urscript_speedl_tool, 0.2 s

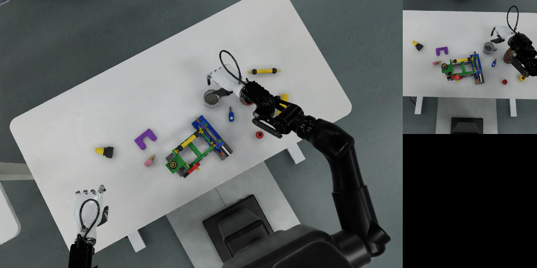R 36 1272 301, -71 65 -29, -42 -6 90, 26, tips -67 134 179, -67 175 195, -65 125 143, -84 131 131, -103 137 120. L -290 1140 -76, 32 92 21, -14 -18 97, 46, tips 38 106 195, 40 184 209, 45 124 155, 66 127 146, 87 134 139. Camera 1395, 0 99 11, 100 0 0

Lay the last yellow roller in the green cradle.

speedl(in_tool([-0.230, 0.119, -0.160, -0.39, -0.08, 0.18]), a=5) # right
rq_move(164) # right
set_thumb([0.000, 0.000, 0.000]) # right
set_index([0.000, 0.000, 0.000]) # right
set_middle([0.000, 0.000, 0.000]) # right
set_ring([0.000, 0.000, 0.000]) # right
set_little([0.000, 0.000, 0.000]) # right
speedl(in_tool([0.000, 0.000, 0.000, 0.00, 0.00, 0.00]), a=5) # left
rq_move(119) # left
set_thumb([0.000, 0.000, 0.000]) # left
set_index([0.000, 0.000, 0.000]) # left
set_middle([0.000, 0.000, 0.000]) # left
set_ring([0.000, 0.000, 0.000]) # left
set_little([0.000, 0.000, 0.000]) # left
